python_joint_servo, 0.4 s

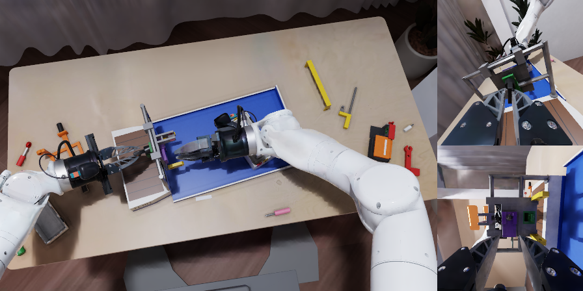R joints -26 -66 -20 -52 132 43 56, 440 67 142, -4 100 -1, 0 -1 -100, 38. L joints 36 -32 -3 -65 -51 -48 -48, 464 181 140, 26 -94 -23, -90 -15 -41, 8. Camera 172 15 999, 31 -4 -95, -14 -99 0
right.servo_j([-0.447, -1.152, -0.343, -0.901, 2.298, 0.751, 0.984])
right.gripper.move(0.038)
left.servo_j([0.631, -0.566, -0.051, -1.127, -0.895, -0.832, -0.837])
left.gripper.move(0.008)

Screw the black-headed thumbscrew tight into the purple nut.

right.gripper.move(0.037)
left.servo_j([0.748, -0.462, -0.187, -1.330, -0.399, -0.827, -0.400])
left.gripper.move(0.004)
